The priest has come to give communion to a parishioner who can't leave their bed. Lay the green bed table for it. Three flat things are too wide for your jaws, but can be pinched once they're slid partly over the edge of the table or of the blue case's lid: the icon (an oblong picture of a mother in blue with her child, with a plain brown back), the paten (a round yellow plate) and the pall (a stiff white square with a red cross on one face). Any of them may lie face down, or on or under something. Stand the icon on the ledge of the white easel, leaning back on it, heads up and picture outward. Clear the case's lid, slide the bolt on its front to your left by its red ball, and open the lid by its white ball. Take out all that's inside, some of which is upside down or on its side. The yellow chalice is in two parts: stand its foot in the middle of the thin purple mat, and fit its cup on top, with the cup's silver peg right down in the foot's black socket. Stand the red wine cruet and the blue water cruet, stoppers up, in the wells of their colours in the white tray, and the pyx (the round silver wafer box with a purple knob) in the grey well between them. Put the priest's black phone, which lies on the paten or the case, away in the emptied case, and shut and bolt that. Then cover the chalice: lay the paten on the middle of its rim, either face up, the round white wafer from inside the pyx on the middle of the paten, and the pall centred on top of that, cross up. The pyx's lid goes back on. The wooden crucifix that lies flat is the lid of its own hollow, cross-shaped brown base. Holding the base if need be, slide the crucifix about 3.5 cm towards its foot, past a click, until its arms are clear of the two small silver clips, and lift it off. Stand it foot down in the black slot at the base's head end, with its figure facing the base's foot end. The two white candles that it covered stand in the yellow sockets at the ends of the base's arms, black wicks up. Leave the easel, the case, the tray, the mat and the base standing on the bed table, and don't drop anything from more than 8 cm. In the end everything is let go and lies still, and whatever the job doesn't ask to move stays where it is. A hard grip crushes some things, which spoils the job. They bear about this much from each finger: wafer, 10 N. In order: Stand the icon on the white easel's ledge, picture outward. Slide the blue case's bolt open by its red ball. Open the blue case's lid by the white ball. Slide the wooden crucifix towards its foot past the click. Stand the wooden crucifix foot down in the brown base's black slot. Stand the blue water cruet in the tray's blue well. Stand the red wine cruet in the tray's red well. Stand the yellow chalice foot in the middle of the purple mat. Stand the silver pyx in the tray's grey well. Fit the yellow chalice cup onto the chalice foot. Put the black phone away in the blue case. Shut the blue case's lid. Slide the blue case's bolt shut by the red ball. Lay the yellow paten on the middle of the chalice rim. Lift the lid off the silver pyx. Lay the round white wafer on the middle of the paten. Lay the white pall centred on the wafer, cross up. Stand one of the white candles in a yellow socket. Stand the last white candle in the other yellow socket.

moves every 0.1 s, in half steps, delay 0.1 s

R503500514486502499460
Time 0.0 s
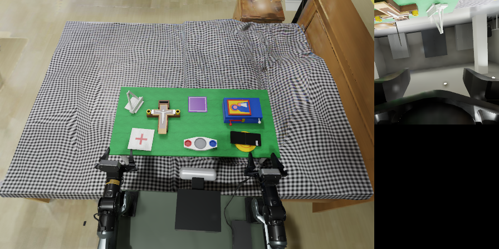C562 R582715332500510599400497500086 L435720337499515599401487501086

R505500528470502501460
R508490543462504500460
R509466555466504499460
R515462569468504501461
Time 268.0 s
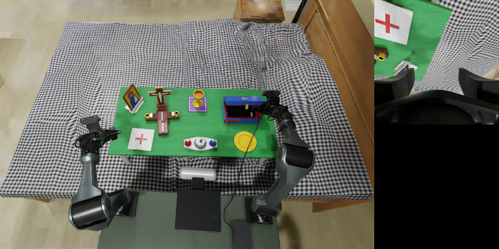C562 R604736404503573569400502502015 L413726356484585551404500471071

R481612434473496507500
R480606442473496507500
R485602451475496509500
R488598457475494509500
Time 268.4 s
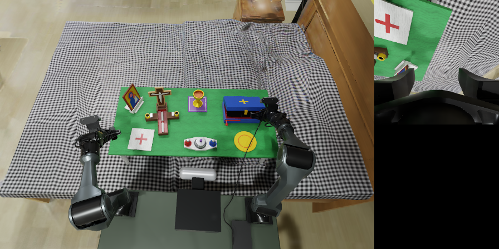C562 R604743398504575566400503502015 L413726356484585551404500471071

R490596461475494509500
R490596465475494509500
R493594467475496509500
R493592469475496509500
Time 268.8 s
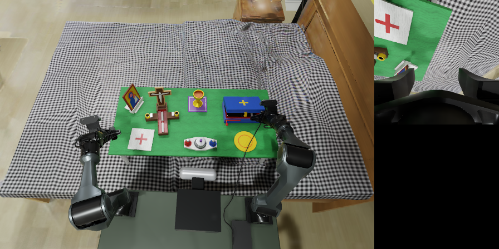C562 R604747397503576565400503501015 L413726356484585551404500471071

R493588469477496508500
R493584471479498508500
R491576471479498510500
R489570471481498510500
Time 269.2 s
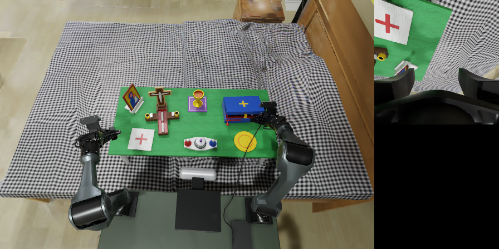C562 R605751396503578563400503501015 L413726356484585551404500471071

R489566471481498510500
R489562471481498510500
R489562471481498510500
R487562473481498510500
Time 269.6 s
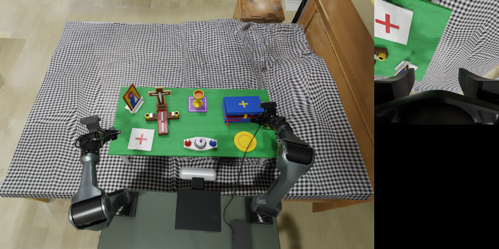C562 R605752396503578562400503501015 L413726356484585551404500471071

R487552475485498510500
R488534479489498507500
R488520483492496505500
R488514485494496505500
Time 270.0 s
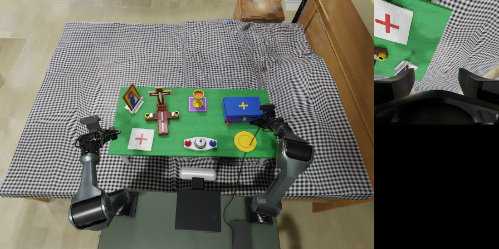C562 R605757394502581559400501501015 L413726356484585551404500471071

R489512487494496505500
R491510489496496502500
R491506493
R494504497
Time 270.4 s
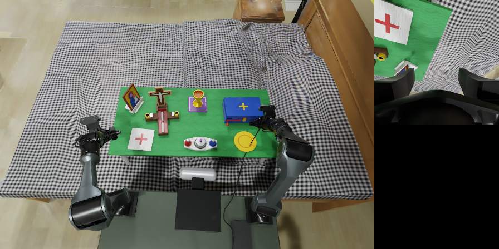C562 R605758393500582557400499501015 L413726356484585551404500471071

R494500499
R496500500
hold
hold
hold
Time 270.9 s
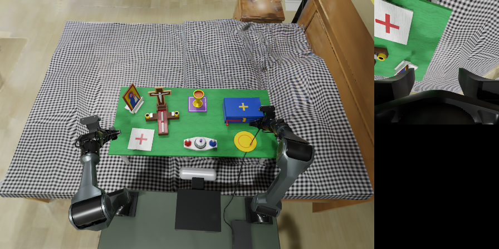C562 R604759393500582557400499501015 L413726356484585551404500471071

hold
hold
R498498502500500500520
R498498502500500500520
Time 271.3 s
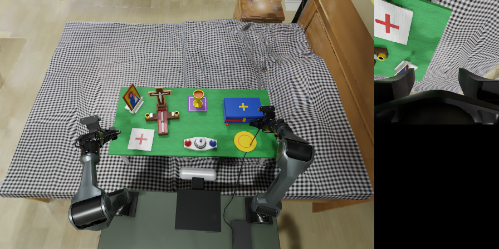C562 R604759392500582557400499500019 L413726356484585551404500471071

R500496504500502500511
R507492509
R507492509
R505490512
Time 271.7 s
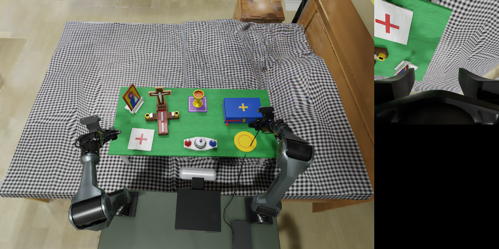C562 R603760391498584555400499499034 L413726356484585551404500471071

R505490512
R505492510
R506484497
R505474485
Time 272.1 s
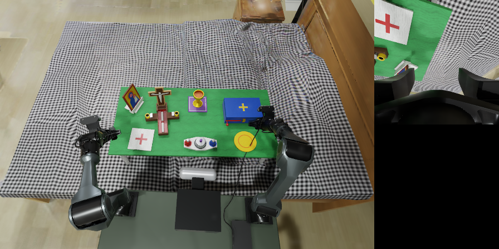C562 R603759392499583556400498500034 L413726356484585551404500471071

R504464478
R501462468
R501478472
R502492480
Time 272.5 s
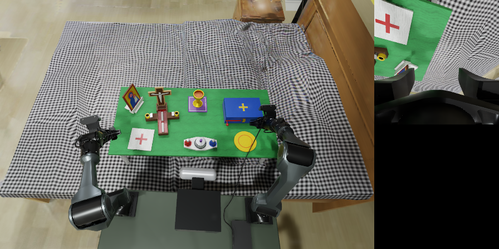C562 R603753390500582557400500500034 L413726356484585551404500471071

R503502486
R503504488
R503504488
R503504488
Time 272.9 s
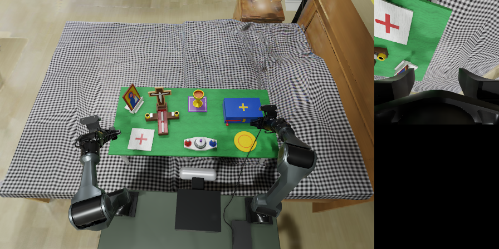C562 R603753390499582557400500500034 L413726356484585551404500471071

R503504492
R504502496
hold
hold
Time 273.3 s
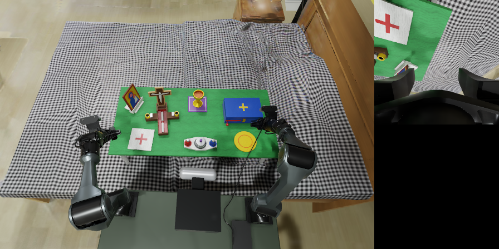C562 R604753388499583556400499500034 L413726356484585551404500471071

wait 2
R488482499506500499500
R476462500512500499500
R446448501520502500500
R422440506524502500500
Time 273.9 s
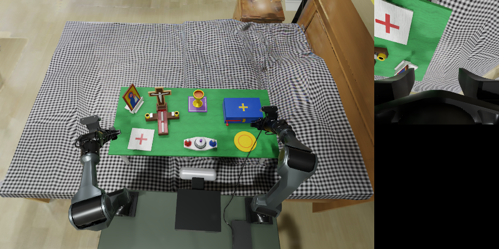C562 R602750387499581558400499501034 L413726356484585551404500471071

R410458507522502502500
R410474507518502502500
R422488506512502503500
R426502505508502501500
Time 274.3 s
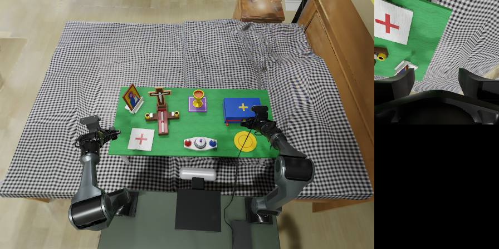C562 R587743387498575566400497499034 L413726356484585551404500471071

R424510505506502501500
R430516505
R432530505500504500500
R438542502496502498500
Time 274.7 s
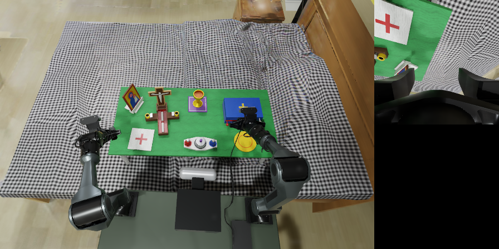C562 R574744387495572569400495498034 L413726356484585551404500471071

R444546502496502496500
R464534502495500494500
R474534505495502494500
R480534506495502494500
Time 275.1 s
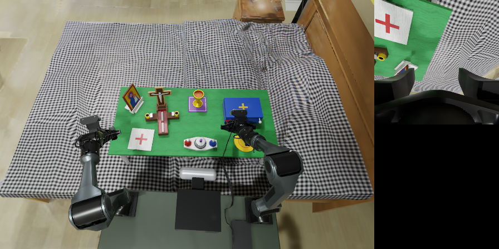C562 R566750386496574567400495499034 L413726356484585551404500471071

R481534508497500494500
R481526508497498494500
R483520510
R485516512499498494500
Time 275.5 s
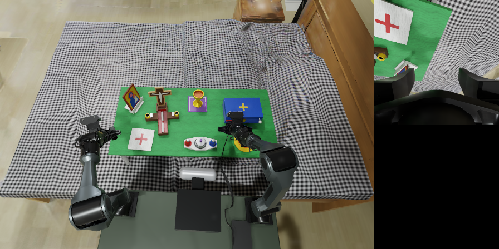C562 R563755385497577564400496501034 L413726356484585551404500471071

R487514511
R487514509
R487514509
R489512509502498496500
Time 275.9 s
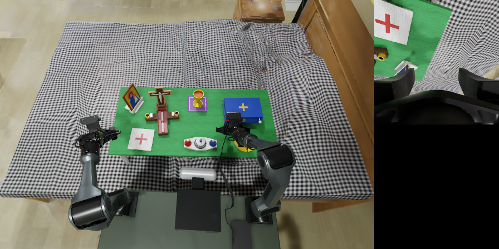C562 R561758385498578563400497501034 L413726356484585551404500471071

R493506511
R495502511501498494500
R495498513503498494500
R497498510504498496500
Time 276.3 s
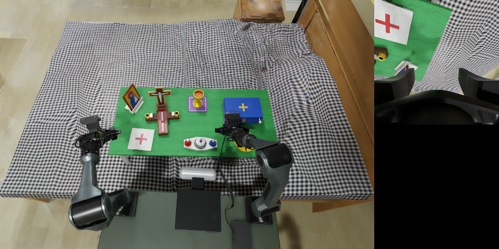C562 R561759385498578562400497501034 L413726356484585551404500471071

R497500510
R497500508
R498498504
R498498502
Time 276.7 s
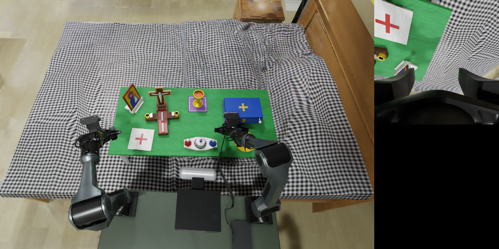C562 R560759386499577563400498500034 L413726356484585551404500471071

hold
hold
hold
hold
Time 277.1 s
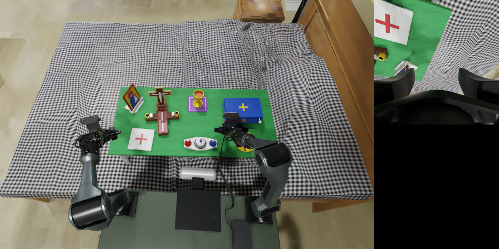C562 R560759386499577564400499500034 L413726356484585551404500471071

R503508510
R504514516
R506518520
R507512513
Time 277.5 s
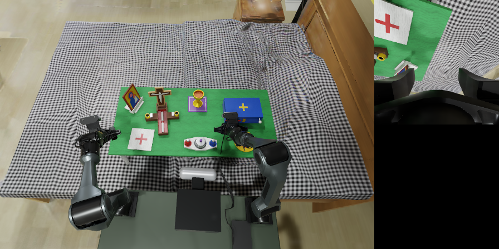C562 R560761388499577564400499499034 L413726356484585551404500471071

R509510511
R509508511
R511510513
R512510515502500500500
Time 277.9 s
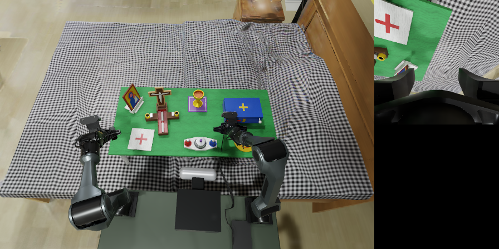C562 R560763390498578563400499499034 L413726356484585551404500471071

R512510515
R511504513
R511498509
R511496505
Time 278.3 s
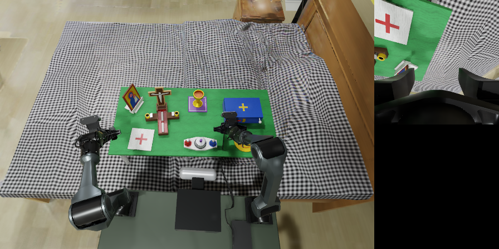C562 R560765391498578563400499498034 L413726356484585551404500471071

R511494505
R510496503
R510496503
R508496503
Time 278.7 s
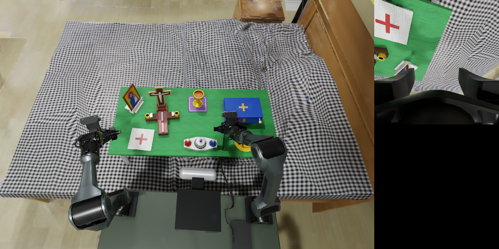C562 R560765391498577563400499498034 L413726356484585551404500471071

R506496503
R504496502
R502496502
hold
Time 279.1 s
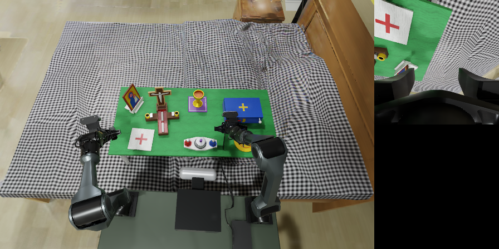C562 R561765391498577563400499499034 L413726356484585551404500471071

hold
R500498500500500500495
R500498500500500500495
R500498500500500500492
R500498500500500500492
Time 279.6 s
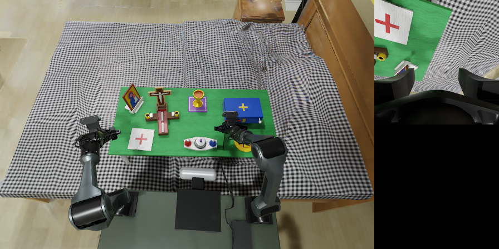C562 R561765392499577563400499499028 L413726356484585551404500471071

R498498500500500500492
R498498500500500500492
R498500500500500500492
R498500500500500500493
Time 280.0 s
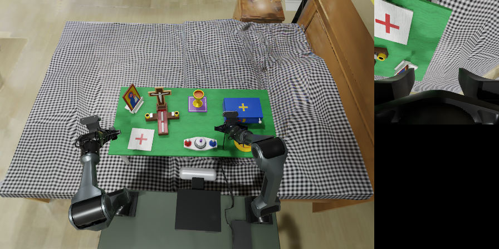C562 R561765391499577563400499500017 L413726356484585551404500471071

R498500500500500500494
R498500500500500500495
R498500500500500500495
R498500500500500500506
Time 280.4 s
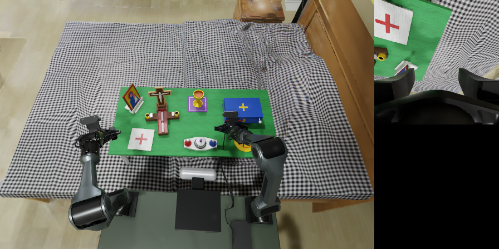C562 R561765391499577563400499500015 L413726356484585551404500471071

hold
hold
hold
R504500502
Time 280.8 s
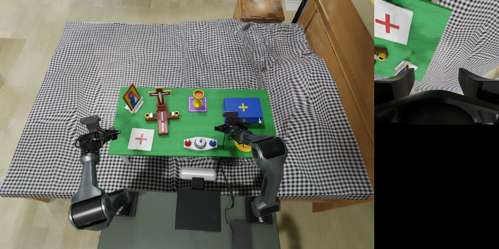C562 R561765391499577563400499500015 L413726356484585551404500471071

R510500501
R516498502
R522498502
R522500502
R524500502
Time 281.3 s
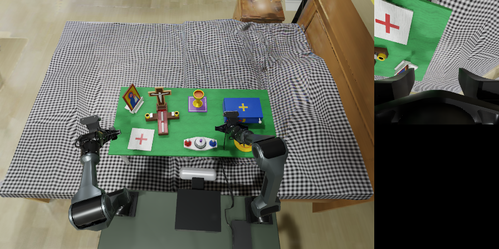C562 R562765391498578563400499499015 L413726356484585551404500471071

R524498502
R522498502
R524500502
R526500501
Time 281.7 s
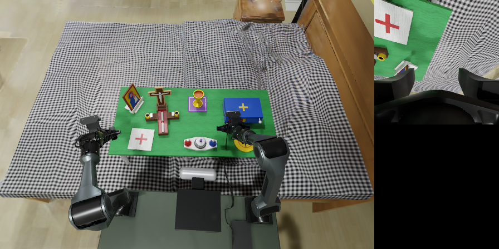C562 R564765392498578563400498499015 L413726356484585551404500471071

R524498502
R520498500
R514498501
R512498501
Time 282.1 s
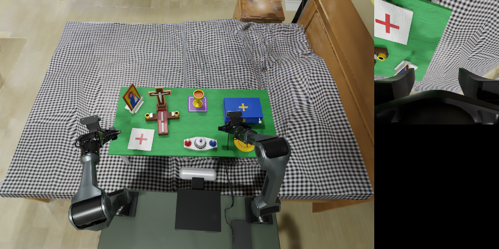C562 R566765392498578563400498499015 L413726356484585551404500471071

R512500501
R512498501
R512498501
R508500501
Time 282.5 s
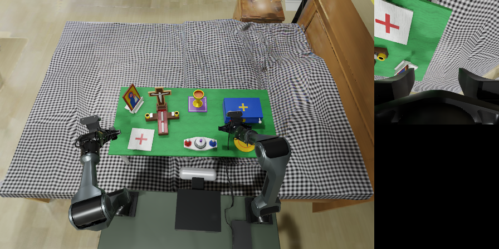C562 R566765392498578563400499499015 L413726356484585551404500471071

R506500501
R506500501
R506500501
R506500501
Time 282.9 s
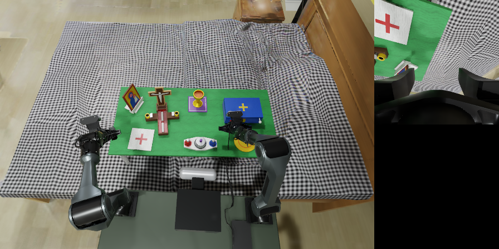C562 R566765392498578563400499499015 L413726356484585551404500471071

R506500499
R506498501
R506500501
R504500500
